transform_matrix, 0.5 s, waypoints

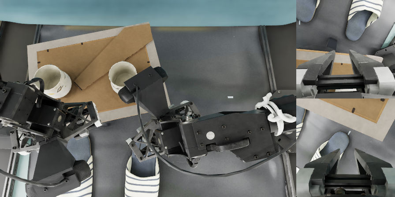R -55 -10 203, 21 24 -95, 59 -81 -7, 26. L -80 171 231, -8 1 -100, -39 92 4, 26. Camera -128 -2 681, 29 2 -96, 1 -100 -1
right matrix: 0.780 0.588 0.213 -0.055 0.541 -0.805 0.242 -0.010 0.314 -0.074 -0.947 0.203; gripper: 0.026
left matrix: -0.917 -0.389 -0.082 -0.080 -0.391 0.920 0.008 0.171 0.073 0.040 -0.997 0.231; gripper: 0.026

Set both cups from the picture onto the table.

right matrix: 0.465 0.841 0.278 0.064 0.722 -0.542 0.430 0.039 0.512 0.001 -0.859 0.291
left matrix: -0.599 -0.798 -0.064 0.005 -0.801 0.599 0.021 0.234 0.021 0.063 -0.998 0.289; gripper: 0.027
